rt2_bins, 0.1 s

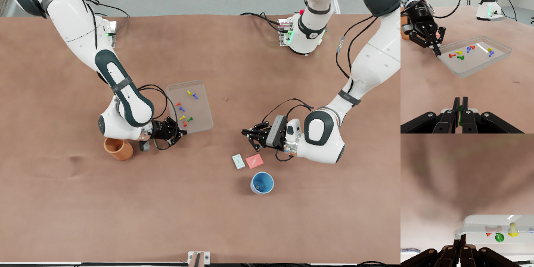R 488 -58 30, -16 73 -67, -98 -21 0, 4. L 507 199 81, -40 -79 -46, -90 44 3, 7. Camera 866 32 1037, -35 -2 -94, 0 100 -2

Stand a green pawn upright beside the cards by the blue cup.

0 128 128 128 128 128 128 255 129 130 121 119 133 128 255
